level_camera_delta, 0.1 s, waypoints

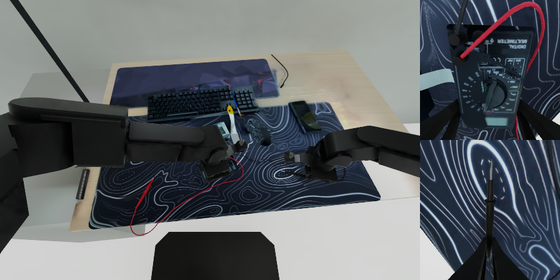R 317 574 206, 0 100 -7, 19 7 98, 7. L 3 557 223, -2 100 0, 37 0 -93, 66. Base. Camera 601, 0 86 51, 100 0 0

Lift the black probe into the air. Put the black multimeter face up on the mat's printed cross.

R458468504497507501493 L423484482499509499488 B500500500
